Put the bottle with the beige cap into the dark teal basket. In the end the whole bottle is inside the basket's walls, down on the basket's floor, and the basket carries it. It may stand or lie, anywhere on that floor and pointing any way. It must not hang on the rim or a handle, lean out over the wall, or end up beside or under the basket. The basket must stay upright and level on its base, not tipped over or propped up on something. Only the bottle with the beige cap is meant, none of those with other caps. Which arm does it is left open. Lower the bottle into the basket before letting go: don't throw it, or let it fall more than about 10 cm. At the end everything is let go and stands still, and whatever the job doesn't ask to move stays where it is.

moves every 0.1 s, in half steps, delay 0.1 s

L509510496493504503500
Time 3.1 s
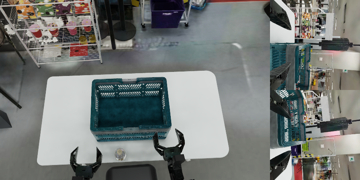C564 R540798343486502599599509514095e567774199 L439806324503500600600497497094e418768188

L518520491485510506500
L528526485479514508500
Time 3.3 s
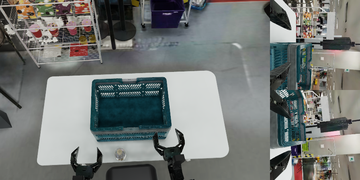C564 R540798343486502599599509514095e567774199 L441807324505504600600498495094e417767188

L534530483474516510500
L542530480472518511500
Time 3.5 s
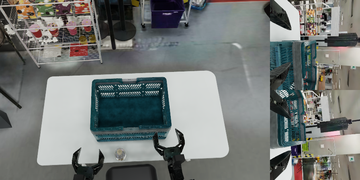C564 R540798343486502599599509514095e567774199 L444811322510513599600500490094e413764187

L543526479472520511500
L546524480469520510500
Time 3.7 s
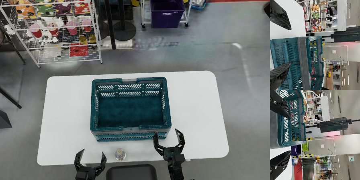C564 R540798343486502599599509514095e567774199 L448814320516524596599503483094e410761187

L547522482470520511500
L547518484472520511500
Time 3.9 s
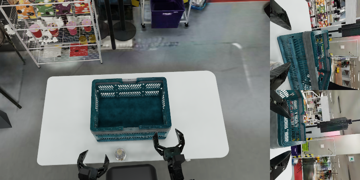C564 R540798343486502599599509514095e567774199 L453818318521536591597505476094e406759187

L547518484472520511500
L549516488472520511500
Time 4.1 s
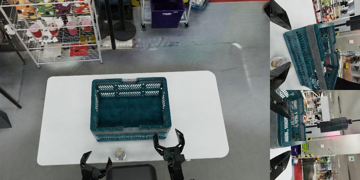C564 R540798343486502599599509514095e567774199 L457821316525547584595506468094e403759190

L550514491472520511500
L548514497474520510500
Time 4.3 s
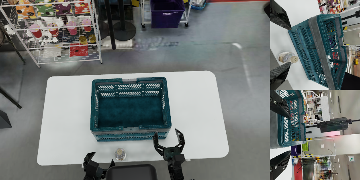C564 R540798343486502599599509514095e567774199 L462824313529558576592505461094e401762194

L543514501476520509500
L526506507487512505500
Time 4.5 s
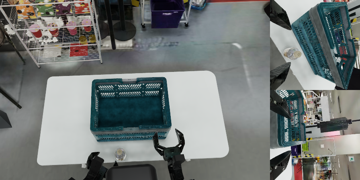C564 R540798343486502599599509514095e567774199 L466827312531567567589505454094e401767201

L521502511491510504500
L522516502482510505500
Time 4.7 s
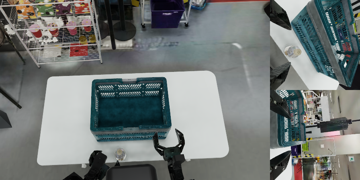C564 R540798343486502599599509514095e567774199 L468827313532570564587504451094e402771205

L520510512486510503500
L515506511491508504500e507524551
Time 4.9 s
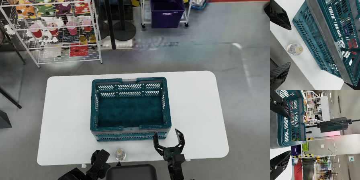C564 R540798343486502599599509514095e567774199 L471830312534575556585502447094e404776212

L509508507493506503500
L510508509493504503500
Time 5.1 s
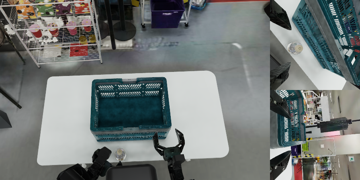C564 R540798343486502599599509514095e567774199 L472831313534578553583501444094e405778217

L507512506493504503500
L510510509494506502500e501510540
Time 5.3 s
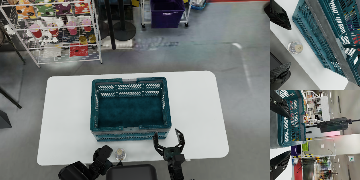C564 R540798343486502599599509514095e567774199 L473832313534580550582501443094e406780221

L507512506493504503500
L500506506
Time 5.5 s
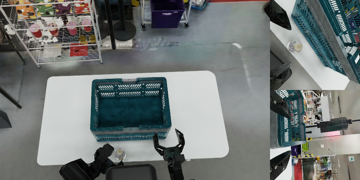C564 R540798343486502599599509514095e567774199 L474833314534581547581500441094e406781224

hold
hold
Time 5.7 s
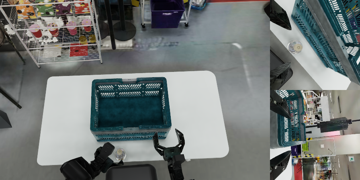C564 R540798343486502599599509514095e567774199 L474833314534582546581500441094e407782226

hold
L512514508500500500467
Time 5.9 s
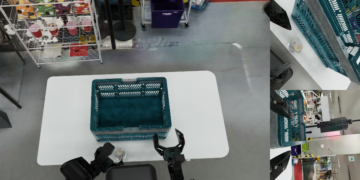C564 R540798343486502599599509514095e567774199 L474833314534582546581500441094e407782226

L522528517500500500467
L525534520500500500472
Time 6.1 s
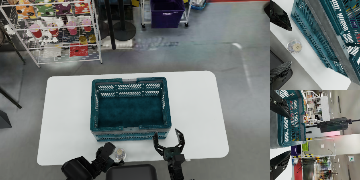C564 R540798343486502599599509514095e567774199 L475835315534582546581500441082e408782227

L522534519500500500486
L516528515e498502522
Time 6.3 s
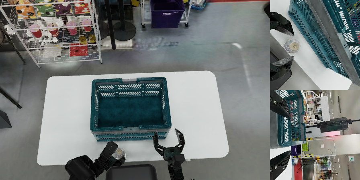C564 R540798343486502599599509514095e567774199 L478839318534582546581500441063e409783229

L511524513e493500522
L503514507501502502460
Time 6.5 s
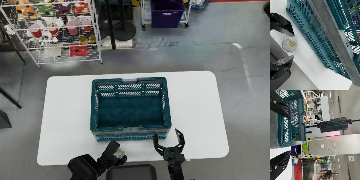C564 R540798343486502599599509514095e567774199 L480841319534582546581499441061e409784231

L499504503500502500460
L499500503500500500460
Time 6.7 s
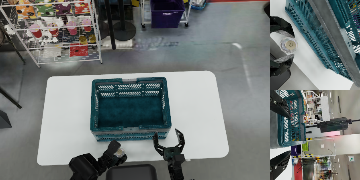C564 R540798343486502599599509514095e567774199 L480842319534582546581499441043e408783232

L496500501500500500466
L498502501500500500474
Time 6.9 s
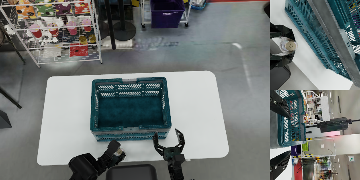C564 R540798343486502599599509514095e567774199 L480842320534582546581499441027e408783232

L498502501500500500474
L497502499500500500474
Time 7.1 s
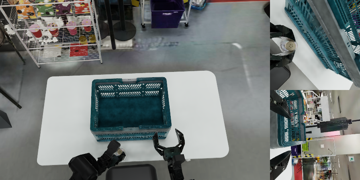C564 R540798343486502599599509514095e567774199 L480842320535582546581499441027e408783232

L497482499
L497464499
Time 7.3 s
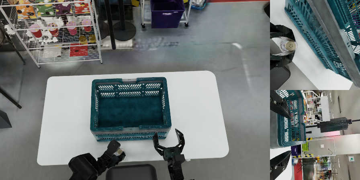C564 R540798343486502599599509514095e567774199 L480842319534582546581499441026e408783232

L502438506
L504422509
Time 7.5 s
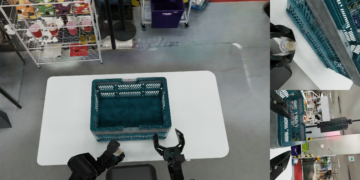C564 R540798343486502599599509514095e567774199 L479839318534583545580499441026e410784232

L502406512
L502396512
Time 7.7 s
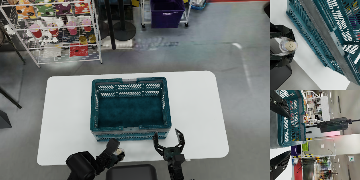C564 R540798343486502599599509514095e567774199 L480831318534583545580499440026e412785235

L494388513e457474600
L488376513e442456612
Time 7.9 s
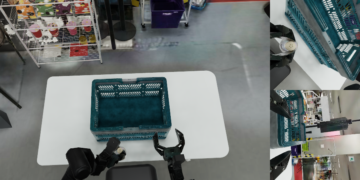C564 R540798343486502599599509514095e567774199 L481824318535582545580498440026e411785240

L488362513e420432621
L485358512e409410625
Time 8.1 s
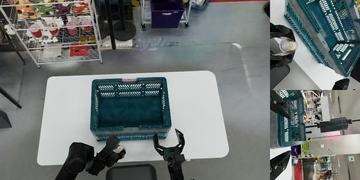C564 R540798343486502599599509514095e567774199 L482815319536581546580499440026e406782248

L482376509500496504490e416404611
L483404511500496506490e437412586
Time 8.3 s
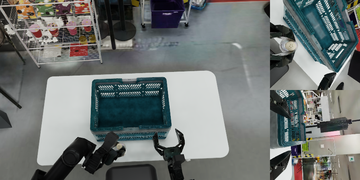C564 R540798343486502599599509514095e567774199 L481803319536581546581498441027e399774258

L494454507
L499488503
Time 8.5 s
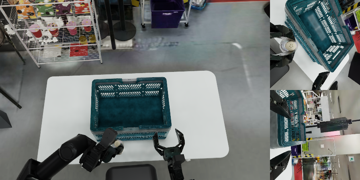C564 R540798343486502599599509514095e567774199 L480795320534582546581499442027e393767265

hold
hold
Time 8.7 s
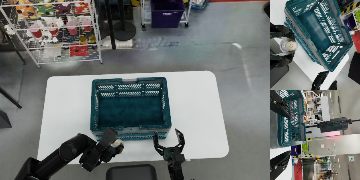C564 R540798343486502599599509514095e567774199 L480794320534582546581500441027e393766266

hold
L500470504
L498440507
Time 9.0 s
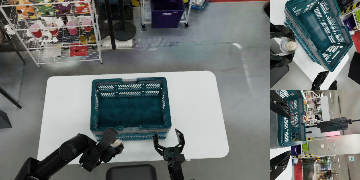C564 R540798343486502599599509514095e567774199 L480793320534582546581499442027e393765267

L498412518502498499490e472420560
L500400523e470400567
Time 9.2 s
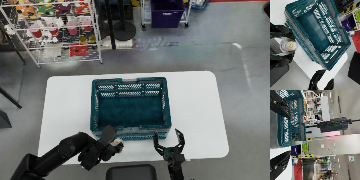C564 R540798343486502599599509514095e567774199 L480786320534582545581498442027e391760272

L499402552505494502490
L501416575504492500490
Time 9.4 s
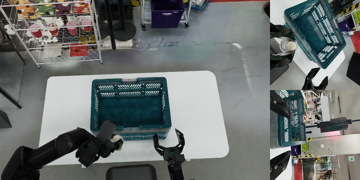C564 R540798343486502599599509514095e567774199 L480776323533582546582499443027e389751279

L502446583502494499490
L502470578502494499490e508448538
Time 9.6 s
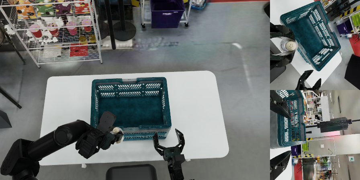C564 R540798343486502599599509514095e567774199 L480769331532582548584499445027e390744285

L504484571e505446530
L495486549
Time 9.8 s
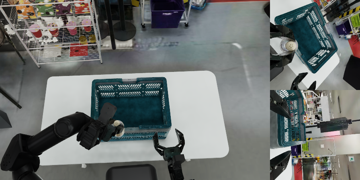C564 R540798343486502599599509514095e567774199 L481767338532582548584499446027e391740288

L499496548501496502490
L506502560
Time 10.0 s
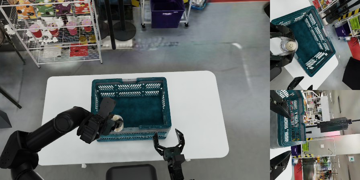C564 R540798343486502599599509514095e567774199 L480766343531582549585500447027e392737290

L505502573500496500490e514464525
L502500549e499458513
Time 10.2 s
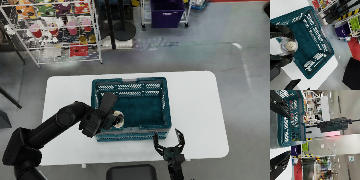C564 R540798343486502599599509514095e567774199 L481767350530582548585499448027e394736293

L497504548503496501490
L499516560500496500490
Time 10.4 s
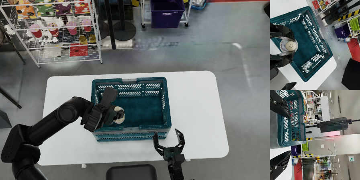C564 R540798343486502599599509514095e567774199 L481767355530582549586500449027e394732294

L503520570
L502510544
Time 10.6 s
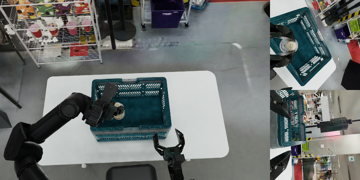C564 R540798343486502599599509514095e567774199 L481769361529582549586500450027e396732296

L501516540500496500490
L505528552
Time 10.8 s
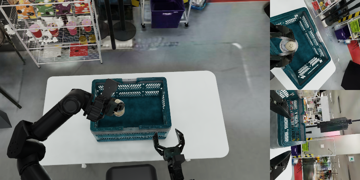C564 R540798343486502599599509514095e567774199 L481771366528582550587500451027e399733298

L503538559499496498490
L503524535
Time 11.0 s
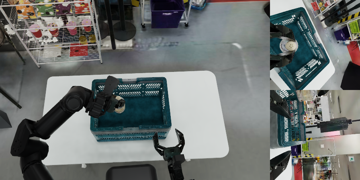C564 R540798343486502599599509514095e567774199 L481773370528582550587500451027e401734299

L503530531
L505544541500498500490
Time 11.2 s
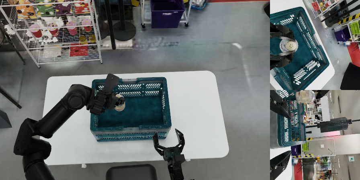C564 R540798343486502599599509514095e567774199 L481777375528582550588500452027e403735300

L502556544
L504536526
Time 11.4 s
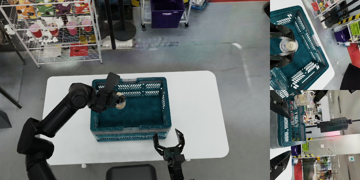C564 R540798343486502599599509514095e567774199 L481782380527582551588500453027e406737301

L502538521
L504552528499498498490
